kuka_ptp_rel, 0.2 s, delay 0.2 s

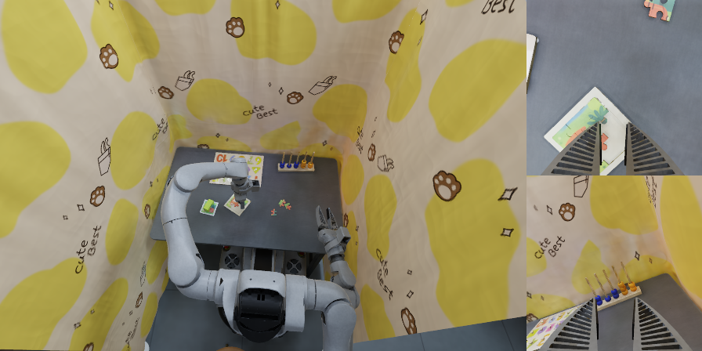R joints -141 -3 23 -153 44 -24 7, 426 -262 212, 97 16 -17, 7 -91 -41, 47. L joints -22 24 129 -89 -72 54 -30, 509 141 39, -1 0 -100, -96 -27 0, 31. Camera -159 3 1384, 54 2 -84, 8 -100 2

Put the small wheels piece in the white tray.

R: GRIP(47.3)
L: PTP_REL {A1 0.69, A2 -2.02, A3 -0.63, A4 -0.42, A5 14.29, A6 -11.53, A7 -6.72}
L: GRIP(31.0)
